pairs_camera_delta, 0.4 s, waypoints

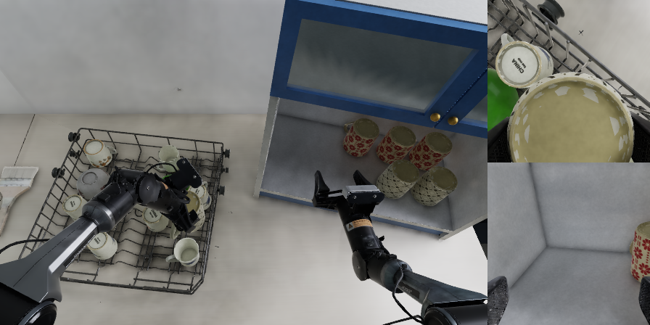R 234 34 772, -12 -77 62, 98 0 19, 99. L -144 110 770, 26 31 92, 59 70 -40, 80. Camera 871, 4 -52 -85

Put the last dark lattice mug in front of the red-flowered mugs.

R: position x=-72 y=+54 z=-34 rotation rx=-0.4 ry=-3.8 rz=-27.3 grip=+1 | L: position x=+68 y=-47 z=-57 rotation rx=+6.8 ry=+13.5 rz=+11.2 grip=-16
